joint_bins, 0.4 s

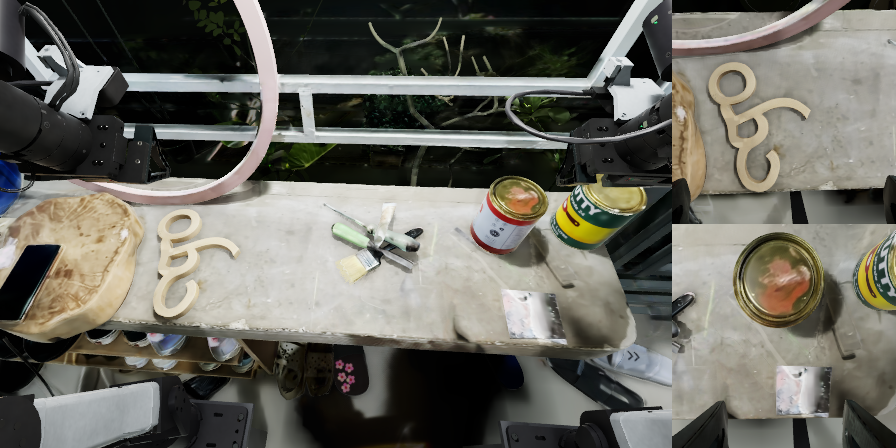R joints 7 86 99 -83 1 7, 308 -268 279, 33 2 -94, -1 -100 -2, 57. L joints 12 77 98 -85 6 12, 271 339 317, 46 -2 -89, -2 -100 1, 98. Camera -17 33 629, 56 7 -83, 6 -100 -4

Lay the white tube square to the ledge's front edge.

156 164 151 124 132 162 147 128 128 128 128 128 128 255
